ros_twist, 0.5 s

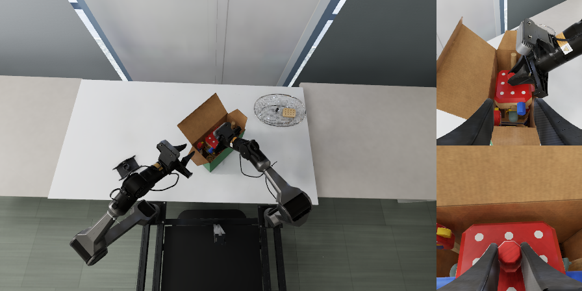R 349 -17 223, 49 52 -70, 73 -69 0, 20. L 223 101 379, 67 -58 -47, -66 -75 -1, 38. Camera 0 0 1108, 32 -2 -95, 3 -100 3

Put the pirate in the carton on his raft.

right_twist: {linear: {x: 0.003, y: 0.001, z: -0.031}, angular: {x: 0.00, y: 0.00, z: 0.00}}
right_gripper: {position: 0.000}
left_twist: {linear: {x: 0.000, y: 0.000, z: 0.000}, angular: {x: 0.00, y: 0.00, z: 0.00}}
left_gripper: {position: 0.038}
